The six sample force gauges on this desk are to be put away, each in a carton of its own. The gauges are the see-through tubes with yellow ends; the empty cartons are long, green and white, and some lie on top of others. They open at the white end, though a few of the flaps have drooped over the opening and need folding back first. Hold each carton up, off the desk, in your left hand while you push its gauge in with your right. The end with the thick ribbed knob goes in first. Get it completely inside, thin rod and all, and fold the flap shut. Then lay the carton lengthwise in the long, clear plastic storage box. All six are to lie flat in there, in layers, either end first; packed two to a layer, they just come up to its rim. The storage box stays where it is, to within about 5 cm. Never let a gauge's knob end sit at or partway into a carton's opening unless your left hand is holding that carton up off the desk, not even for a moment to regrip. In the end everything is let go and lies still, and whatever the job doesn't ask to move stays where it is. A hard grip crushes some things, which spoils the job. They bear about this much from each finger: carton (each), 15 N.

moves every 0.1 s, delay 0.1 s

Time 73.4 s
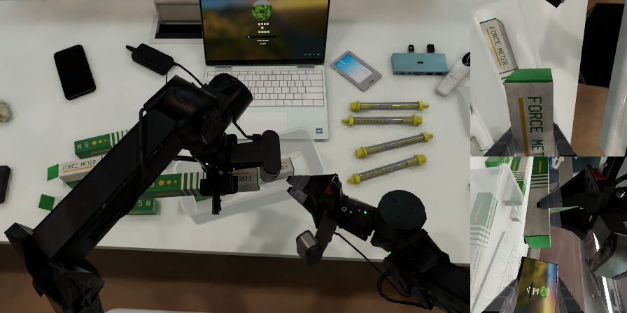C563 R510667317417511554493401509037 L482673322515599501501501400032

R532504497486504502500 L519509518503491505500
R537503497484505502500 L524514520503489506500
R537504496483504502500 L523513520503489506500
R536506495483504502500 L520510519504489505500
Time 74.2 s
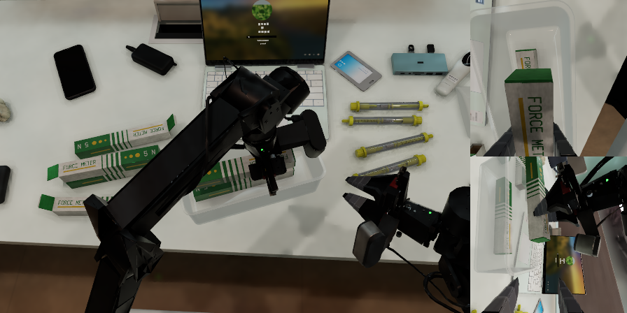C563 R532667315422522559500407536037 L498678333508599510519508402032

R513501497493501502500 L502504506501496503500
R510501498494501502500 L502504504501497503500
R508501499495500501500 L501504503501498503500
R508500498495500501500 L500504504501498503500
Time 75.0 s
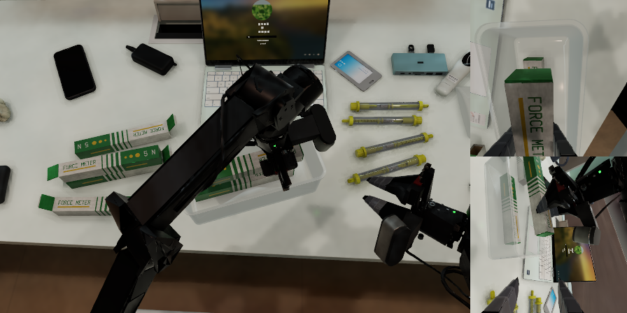C563 R540667314424527559504411546037 L501679336506599512524511404032

R501500499 L496503501500499503500
L496503501
L497503501
L497502501
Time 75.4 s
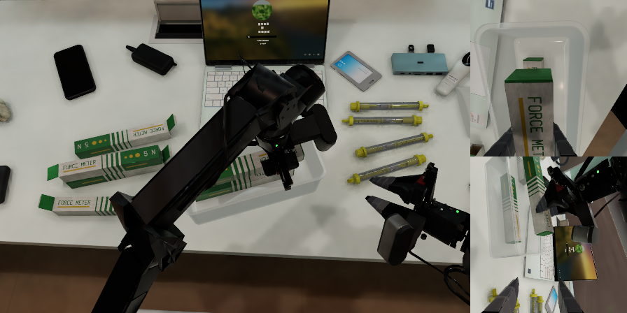C563 R541667314424527559505412547037 L501680336505599512525510404032

L498501501
L498501501
hold
hold
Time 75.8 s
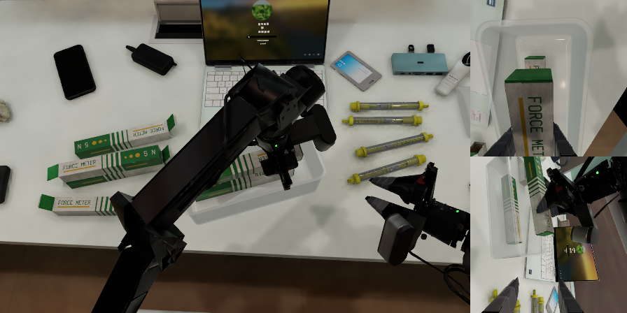C563 R541667314423527558505412548037 L501680336503599513525511404032

L501508494493500497500
L502515488487500494500
L504527488486500492500
L504533495489500491500
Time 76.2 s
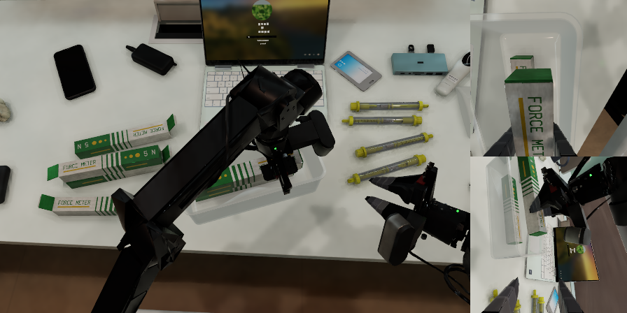C563 R541667314423527558505412548037 L500687332506600499526498403032

L506522500495500492500
L506521502497500492500
L504525502496500492500
L504519501497501494500
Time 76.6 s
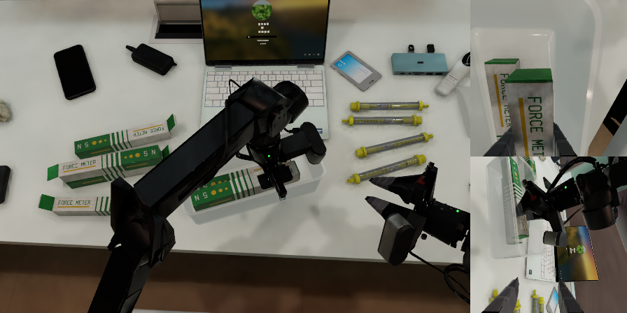C563 R541667314423527558505412548037 L501697332511599492527490404032

L504513504499501495500
L503514505500501497500
R501504504495504496500 L503510502499501497514
R502507509490508492500 L503505500499501498506
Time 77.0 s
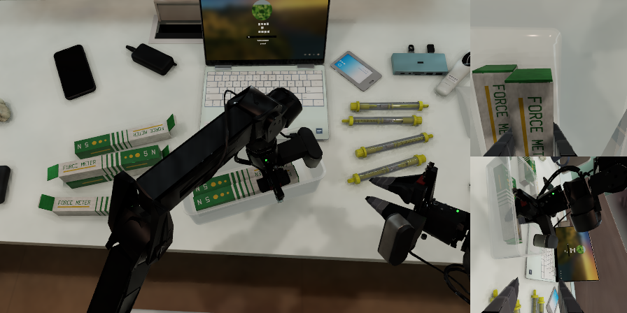C563 R541666314424529558504413549037 L501703332515598490526486404035

R504511512486511489500 L503504501
R506514512484512488500 L501504501
R507514511485511488500 L500489501502500499500
R507513510485511489500 L499474500503500499500
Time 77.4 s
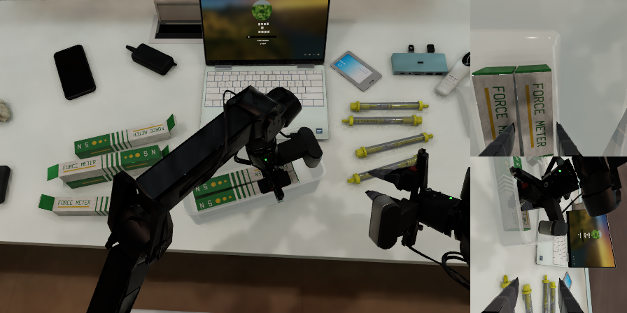C563 R542669318435546560501421561037 L501703333516598490526487404038

R505510507489509492500 L498472500503500500500
R504509506491508493500 L494464500506499499500
R504508506490508493500 L491463499508498500500
R504507507490508493500 L490461499509497500500
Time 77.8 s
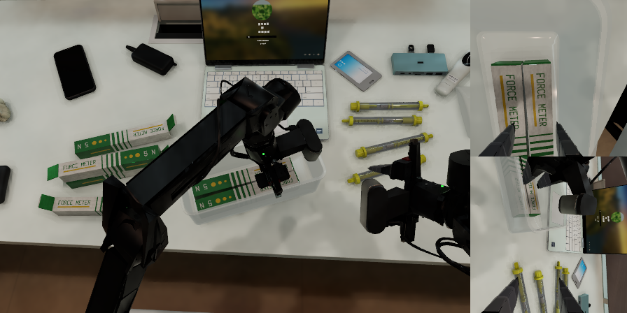C563 R543672321446561558499430572037 L500694333516599496526491404038

R505509508488510491500 L485471500507490500517
R506511509486511490500 L478482501504483500517
R507511510485512489500 L476490503502478500511
R507512509485512488500 L475494506502476500500
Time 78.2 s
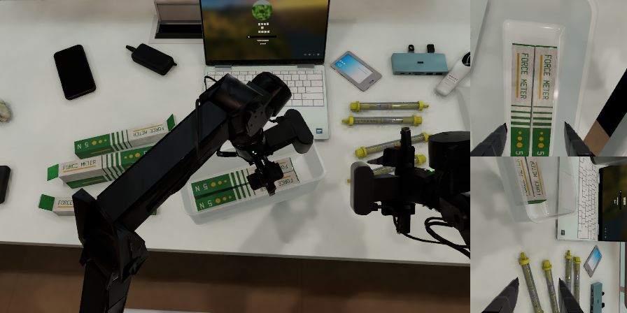C563 R544674326461576552501444583037 L492685333514599505542498409055

R508512509485513488500 L476496505502477499500
R508511508485513488500 L477495504502477499500
R507511508485512488500 L477495505502477499500
R507511508485512488500 L477495505502476499500
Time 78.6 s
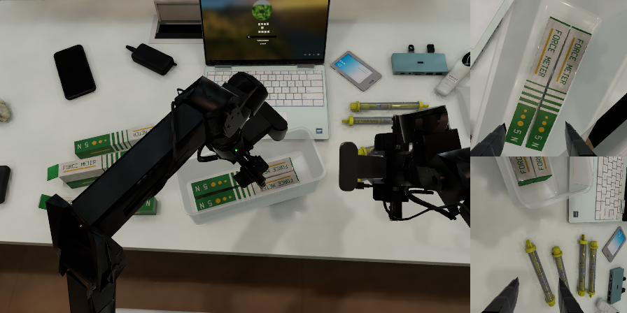C563 R546678330479589540506460591037 L483685334511599509566500425055

R507511507485512488500 L476496504501476499500
R508510506485512488500 L476496504502476499500
R508510506485512487500 L476496504502477499500
R508510505484512487500 L476496505502477499500
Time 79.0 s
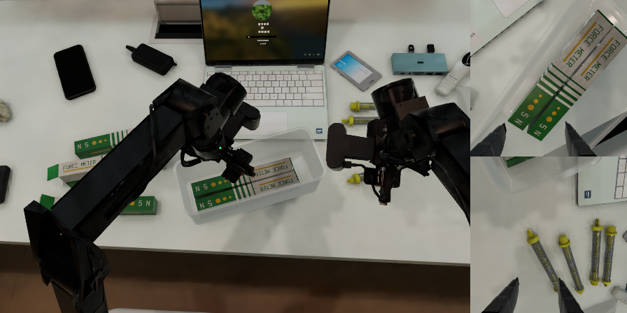C563 R547681334493596527513474596037 L475685335508599512583500444055

R507506501489529496500 L476496505502476499500
R506503496495546504500 L476496504502476500500
R504499496500556508500 L476496504502477500500
R503499498501559508500 L475496504501477499500
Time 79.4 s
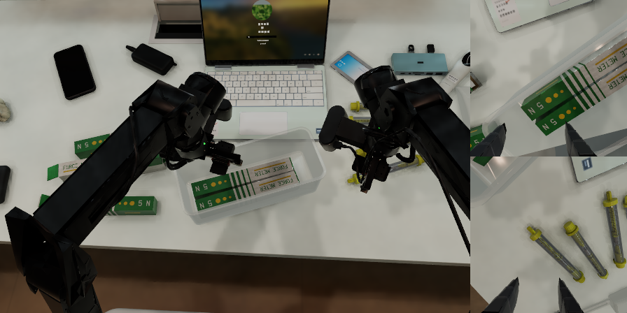C563 R548683335502599516548485586037 L466685336504599514595500469055

R503499499501560509500 L475497504501476499500
R503499499501561509500 L475497503502476500500
R503500499501561509500 L475497503502477500500
R502500499501561509500 L475496504502477500500
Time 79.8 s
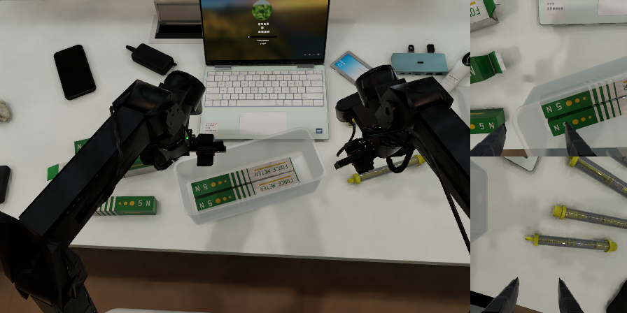C563 R548683336502599516597495523037 L456685338499599515600500501055

R503500499501561509500 L475496504502476500500
R503500499501560509500 L475497502501476500500
R503500499501560509500 L474497502501476501500
R503500498501560509500 L473498501500477501500
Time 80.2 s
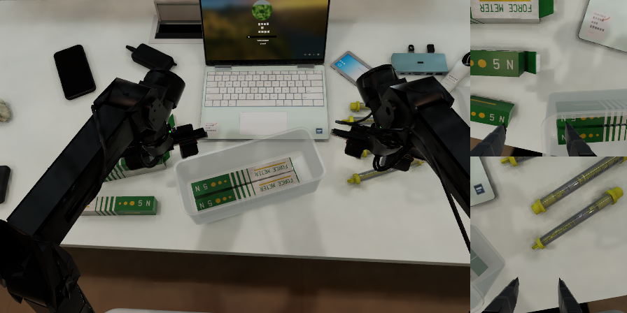C563 R548683336501599516591505460037 L448685339496599515596500527055

R503500498501561509500 L473497501501477501500
R503500498501561509500 L474497501501477501500
R506510501500540498500 L474497501501477501500
R508520504497520488500 L474497501500476500500
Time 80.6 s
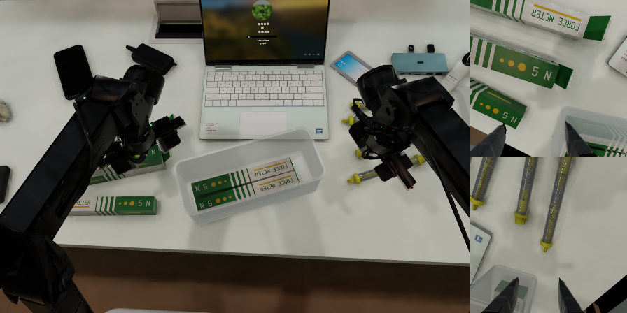C563 R548683336503599515537513408037 L437685340491599513583501555055

R511527506494507482500 L473497502501476501500
R511525505494504481500 L474499502500477501500
R510513502497502487500 L474499501500477501500
R508504499499501492500 L474499501500477501500
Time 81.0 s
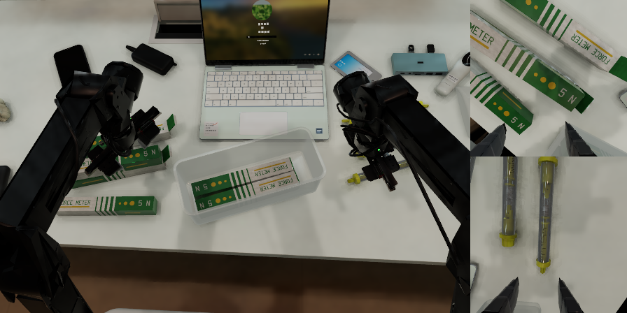C563 R549693338520598507533499406037 L428685341488599509564501577055

R506498499500501496500 L474498501500476501500
R505498499500501496500 L474498501500477501500
R505498498500500496500 L474499501500477501500
R505499498500500496500 L474499500500477501500
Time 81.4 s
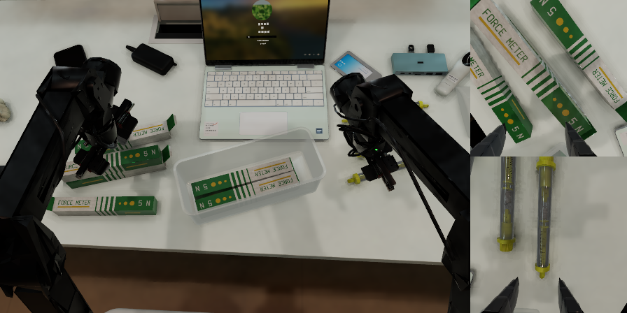C563 R550693338522597507532499405037 L420685342486599506542501591055

R504499499 L474499500500476501500
R502499499 L474498500500476502500
L483498500499485502500
L485498499499487501500
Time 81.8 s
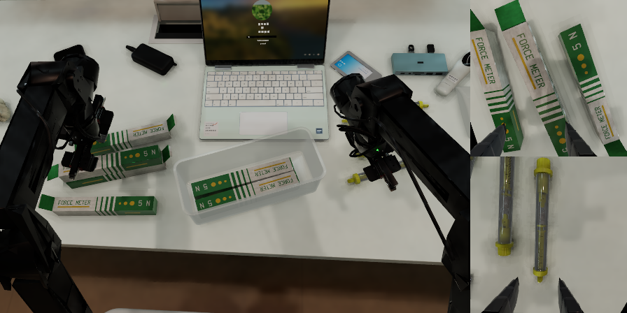C563 R551693338524597507532498405037 L411685343484599502516501599055

L484499499500487501500
L484499499500486501500
L489498499500491501500
L492498499499492501500
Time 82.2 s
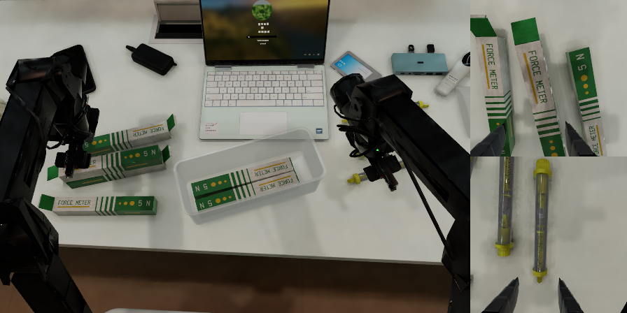C563 R551693338524597506532498405037 L407685343484599499501501600055

L491498499499492501500
L490499499499492501500
L490499499499492501500
L490498499500492501500
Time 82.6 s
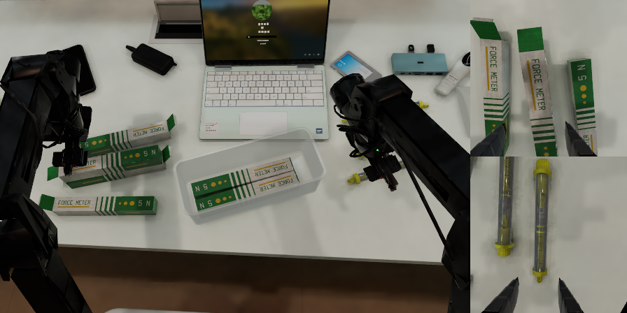C563 R551693338524597506532498405037 L404685344484599497491501600055

L490498498500492501500
L493498498500495501500
L497499498
L499498498
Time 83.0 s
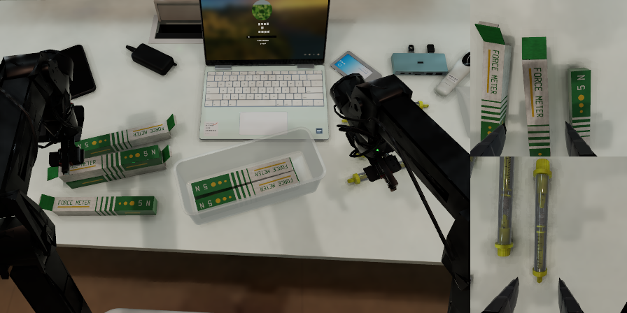C563 R551693338524597506532498405037 L402685344484599497484501599055

L499499499
L499499498
L498499498
L498498499
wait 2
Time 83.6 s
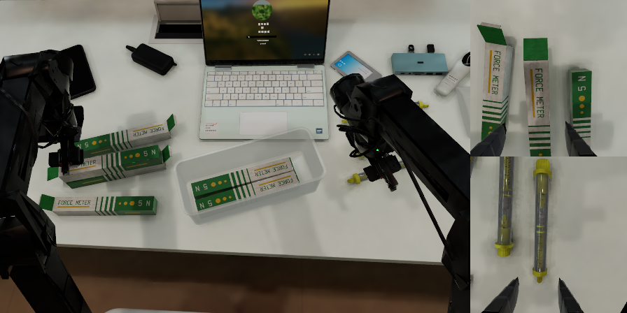C563 R551693338524597506532498405037 L401685344483599496484501599055

hold
hold
R498515500500500500495 L498514499500500500495
R496530500500500500495 L497527499500499500495
R495526501 L498522501501499500493
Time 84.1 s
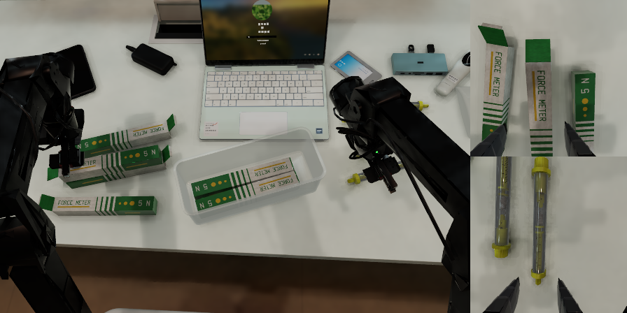C563 R551695337525597506532498405034 L401688342483598494483503599052

R497526504501500501495 L497519503502500500491
R499529504501500501495 L496523502502500500493
R501531504 L496524501
R503526505 L496520502
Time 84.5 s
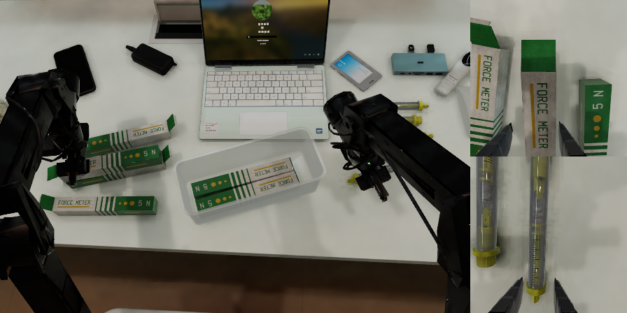C563 R550706337525597506533498405029 L400697342483598494482503598043

R502515505501500501479 L498511503501501500495
R501507503500500501479 L499505502501501500495
R500503501500499501489 L500501502501501500491
R500503501500499501490 L500500501500501500491
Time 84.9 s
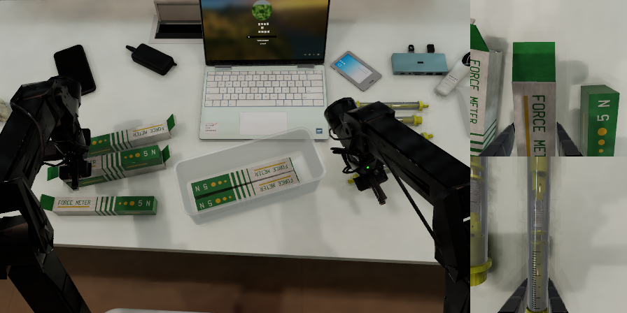C563 R551710338525597507532499405017 L399701342483598495482502598037

R500503501500500501490 L500500501500501500491
R500503501499500501490 L500500501500501500491
R499503501 L500500501500500500495
R499503500 L500500500500500500495
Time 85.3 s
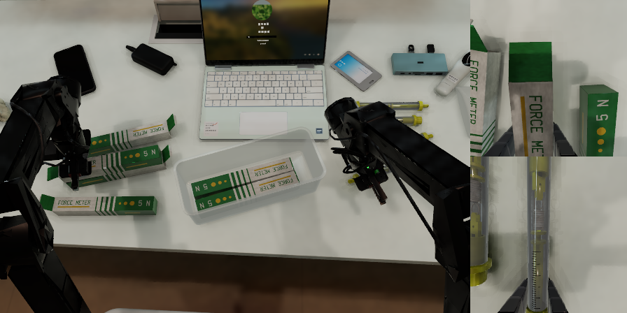C563 R551710338524597507532499405017 L399701342483598495482502598032

R499487499501495500490 L501486500501500498495
R500472499502491499490 L501473500501500497506
R501463498504484498490 L502459498502500492500
R503462498506480497490 L503452496502500488500
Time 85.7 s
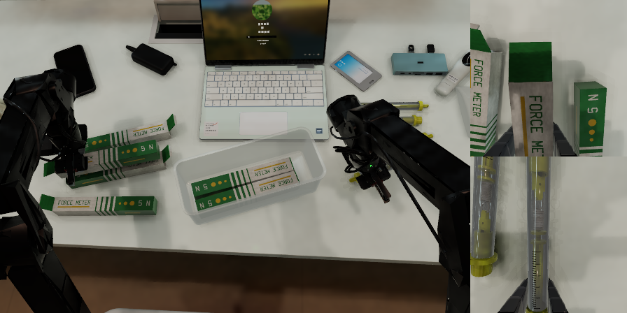C563 R551706338523597510539500408018 L399695343485599497482501598032

R504467497506477495490 L503457494502500487500
R503469499507477495490 L504465494501501488500
R503470500507477495490 L505481495499521492500
R503470500507477495490 L505494497498541496500
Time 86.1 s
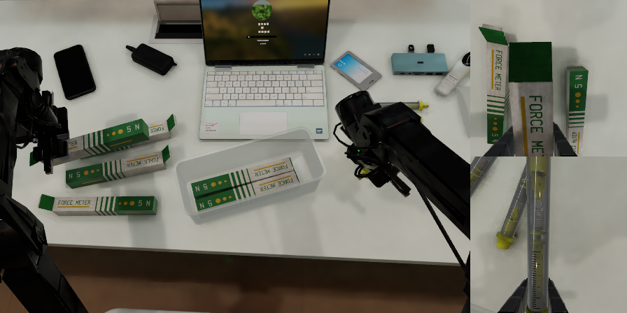C563 R552695337522595522562504422018 L398680343498600500485500599032

R502473499507477494490 L504501498498554498500
R501475499508477494490 L503500500500557498500
R500477499508477493490 L503499500500558498500
R500478499509478493490 L503499501500558499500
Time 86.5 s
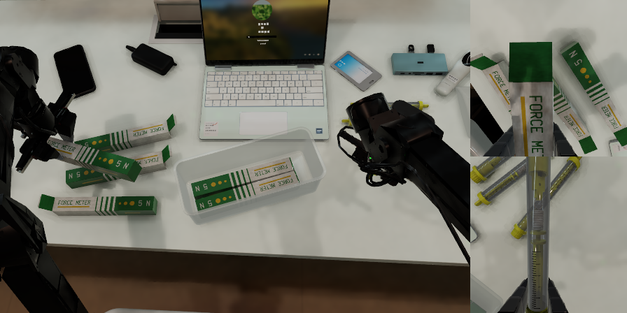C563 R552687336518592535582506442018 L398680342499600498545502589032

R499481499509478492490 L502500501500558499500
R498482499510479492490 L502500500500558499500
R497485499510479492490 L502500500500558499500
R496486498510479491490 L502500501500558499500
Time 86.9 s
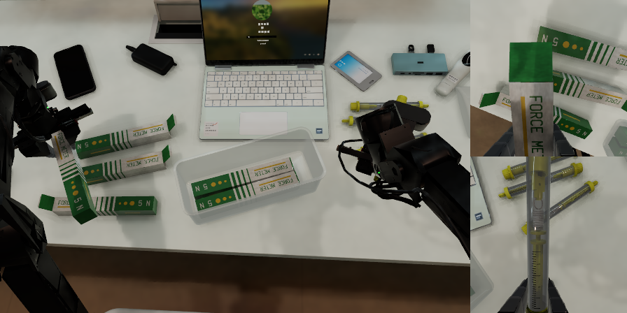C563 R552681333514587548595502470018 L398679342500600499595501530032

R495488499511480491490 L502500501500558499500
R494489499511480490490 L502500501500558499500
R494489499511480490490 L502500501500558499500
R494488498512481490490 L502500501500558499500
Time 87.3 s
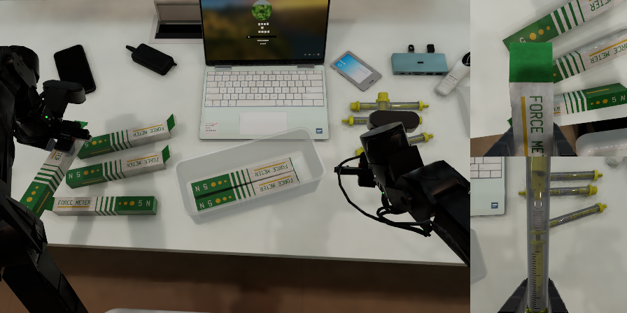C563 R550680331510581558600494492018 L398679342499600499595500469032

R495488499511484491490 L517498496501543498500
R495489500510486492490 L531497492501527497500
R496490501510488492490 L540494491502517496500
R496490500510488492490 L541493492503513496500
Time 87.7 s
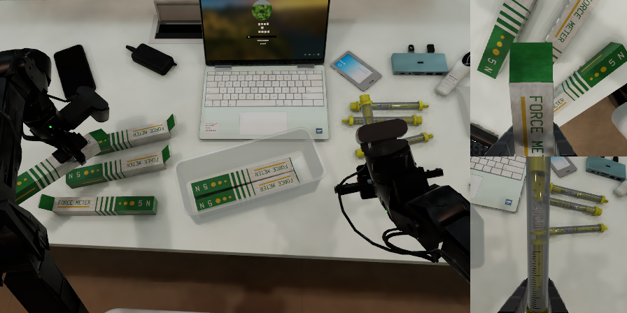C563 R549679329505574567598482512018 L405679340500600498569498428032

R496489500510489493490 L540494492503512496500
R495489500509489493490 L540494492503512495500
R496490501507493495490 L529496495502508496500
R496490501508493495490 L530496494502508496500
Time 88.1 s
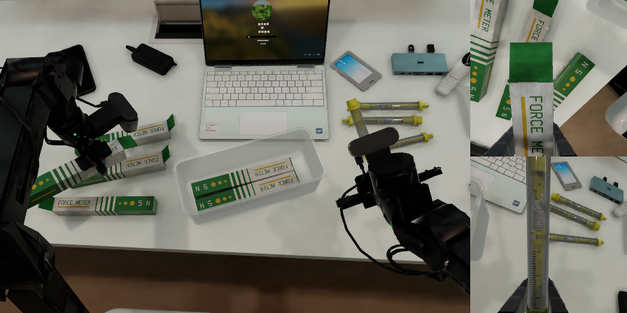C563 R548678328502568573593472524018 L418677336503600499557498418032

R496491500509492494490 L534496492502510496500
R496490500510491493490 L541494490502512495500
R496490501508493495490 L530495493502509495500
R496489501508493495490 L529496493501508496500
